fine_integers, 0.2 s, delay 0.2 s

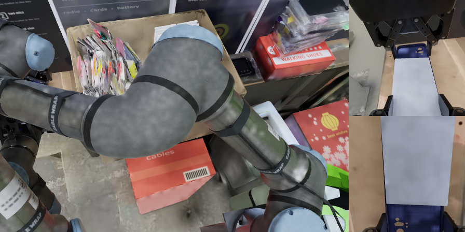R 585 295 8, 6 0 -100, -5 100 0, 72. L 460 288 34, 80 8 -59, 4 -100 -9, 62. Camera 74 -1 751, 40 -18 -90, -20 -97 10
58486,29479,787,-825,30830,-46,7155,46016,28769,3422,-27189,125,-13653,6187

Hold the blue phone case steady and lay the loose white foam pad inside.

58481,29484,785,-819,30811,-48,3216,46729,28412,2827,-27228,-77,-13639,2209
